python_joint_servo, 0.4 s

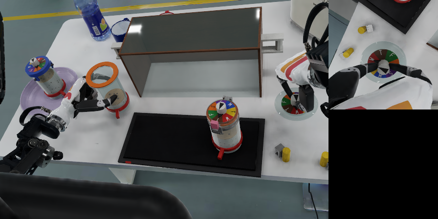R joints 79 -58 -8 98 -90 14 -10, 427 -249 128, 0 0 -100, 84 54 0, 19, tips -8 111 203, -9 154 207, -16 119 145, -37 124 145, -55 128 144. L joints -9 19 -66 -79 79 9 -2, 475 211 99, 39 -89 -26, 92 40 0, 65, tips -16 103 185, -14 193 188, 1 134 131, 21 141 129, 39 150 128. Camera -16 -215 715, 54 32 -77, 21 -95 -25
right.servo_j([1.378, -1.006, -0.132, 1.711, -1.563, 0.253, -0.172])
right.gripper.move(0.019)
right.move_thumb(-0.008, 0.111, 0.203)
right.move_index(-0.009, 0.154, 0.207)
right.move_middle(-0.016, 0.119, 0.145)
right.move_ring(-0.037, 0.124, 0.145)
right.move_little(-0.055, 0.128, 0.144)
left.servo_j([-0.153, 0.337, -1.157, -1.378, 1.383, 0.159, -0.027])
left.gripper.move(0.065)
left.move_thumb(-0.016, 0.103, 0.185)
left.move_index(-0.014, 0.193, 0.188)
left.move_middle(0.001, 0.134, 0.131)
left.move_ring(0.021, 0.141, 0.129)
left.move_little(0.039, 0.150, 0.128)

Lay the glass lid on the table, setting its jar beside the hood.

right.servo_j([1.174, -0.972, -0.195, 1.411, -1.634, 0.015, -0.013])
right.gripper.move(0.000)
right.move_index(-0.009, 0.154, 0.206)
left.servo_j([-0.212, 0.185, -1.170, -1.216, 1.435, 0.343, -0.003])
left.gripper.move(0.019)
